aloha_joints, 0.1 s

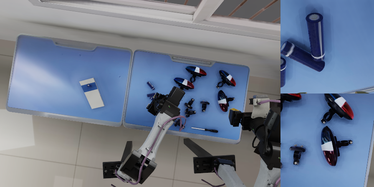R joints -12 77 98 -82 -5 -10, 279 -276 305, 48 -2 -87, -2 -100 1, 94. L joints -35 112 84 -61 -21 92, 333 68 69, 22 29 -93, -80 61 0, 33. Camera 333 132 1217, 4 -1 -100, -5 -100 0
[-0.619, 1.954, 1.466, -1.071, -0.369, 1.607, 0.35, -0.217, 1.344, 1.712, -1.438, -0.085, -0.179, 1.00]

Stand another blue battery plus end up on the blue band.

[-0.636, 1.974, 1.464, -1.035, -0.357, 1.608, 0.37, -0.217, 1.344, 1.712, -1.438, -0.085, -0.179, 1.00]
